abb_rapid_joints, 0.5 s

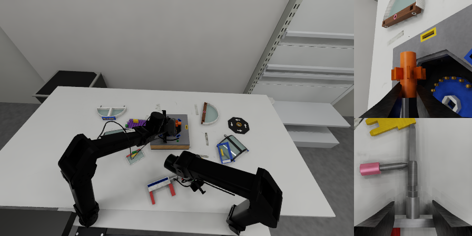R joints 59 95 63 -69 16 114, 168 -130 18, 19 -28 -94, -81 -59 1, 43. L joints -37 107 71 8 1 68, 433 -20 98, 67 -56 -49, -61 -4 -79, 17. Camera -59 -33 739, 64 -1 -77, 2 -100 3
T_ROB_R: MoveAbsJ [58.5,95.3,63.2,-68.7,16.3,114.1], vmax, fine, tool0;
T_ROB_R: g_MoveTo 42.7;
T_ROB_L: MoveAbsJ [-37.4,106.5,71.4,8.3,1.0,68.5], vmax, fine, tool0;
T_ROB_L: g_MoveTo 17.3;

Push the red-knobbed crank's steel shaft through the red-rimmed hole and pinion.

T_ROB_R: MoveAbsJ [58.3,95.1,63.3,-68.8,16.4,114.0], vmax, fine, tool0;
T_ROB_R: g_MoveTo 0.0;
T_ROB_L: g_MoveTo 0.0;
